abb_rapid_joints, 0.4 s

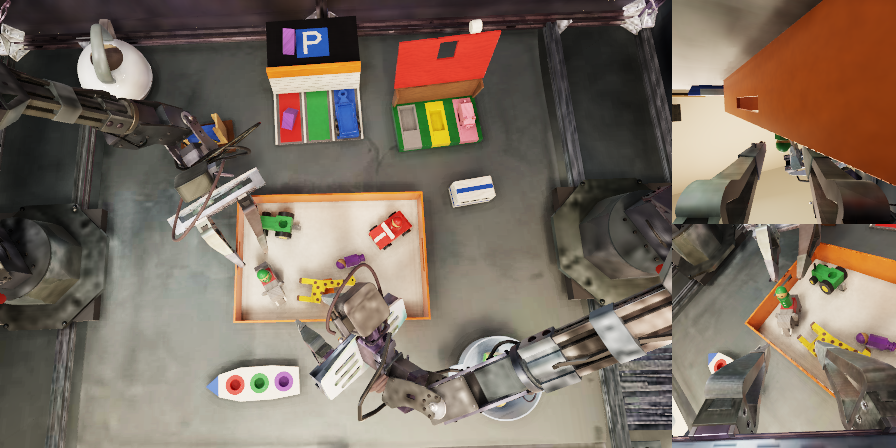R joints 30 21 18 -74 51 137, -95 22 103, 48 68 -56, 64 -70 -30, 47. L joints 36 25 40 -75 82 155, -2 118 74, -85 -47 -23, 48 -88 1, 33. Camera -108 -17 725, 22 1 -98, -4 -100 -2
T_ROB_R: MoveAbsJ [30.0,20.9,17.9,-73.8,50.5,137.3], vmax, fine, tool0;
T_ROB_R: g_MoveTo 46.9;
T_ROB_L: MoveAbsJ [36.4,25.3,39.6,-75.2,81.8,155.3], vmax, fine, tool0;
T_ROB_L: g_MoveTo 32.7;

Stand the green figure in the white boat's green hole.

T_ROB_R: g_MoveTo 47.4;
T_ROB_L: MoveAbsJ [34.1,25.9,40.4,-77.5,80.4,155.7], vmax, fine, tool0;
T_ROB_L: g_MoveTo 33.0;
